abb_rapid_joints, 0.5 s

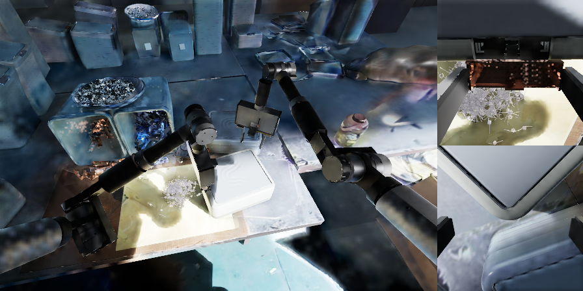R joints 165 -103 -83 -20 -5 101 -145, 711 -135 126, -11 6 -99, 41 91 1, 73. L joints -127 -102 148 -87 -27 114 3, 537 55 125, 1 0 -100, -94 -34 -1, 57. Torso joints 551. Base. Head 0 48. Camera 146 0 741, 67 0 -75, 0 -100 1
T_ROB_R: MoveAbsJ [165.4,-103.2,-82.8,-20.2,-5.4,101.5,-144.9], vmax, fine, tool0;
T_ROB_R: g_MoveTo 72.5;
T_ROB_L: MoveAbsJ [-126.9,-101.7,148.3,-86.7,-27.4,113.7,2.6], vmax, fine, tool0;
T_ROB_L: g_MoveTo 56.5;
Set_torso [550.7];
Set_base [0.0,0.0,0.0];
Set_head [0.0,47.9];

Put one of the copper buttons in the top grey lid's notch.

T_ROB_R: MoveAbsJ [165.4,-103.2,-82.8,-20.2,-5.5,101.5,-144.9], vmax, fine, tool0;
T_ROB_R: g_MoveTo 71.7;
T_ROB_L: MoveAbsJ [-126.9,-101.8,148.3,-85.7,-27.3,112.9,2.1], vmax, fine, tool0;
T_ROB_L: g_MoveTo 44.4;
